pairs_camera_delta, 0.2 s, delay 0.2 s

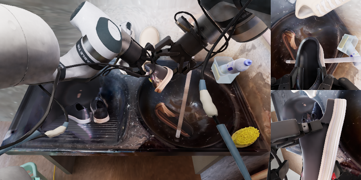R 89 -73 629, -65 56 52, 76 51 41, 89. L 68 -84 706, 64 37 67, 64 -74 -20, 52. Camera 707, 2 -61 -79

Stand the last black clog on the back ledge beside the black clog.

R: position x=+48 y=-23 z=-18 rotation rx=+1.5 ry=-0.5 rz=-0.6 grip=-1 | L: position x=-1 y=+0 z=+0 rotation rx=-0.1 ry=-0.2 rz=+0.1 grip=-40
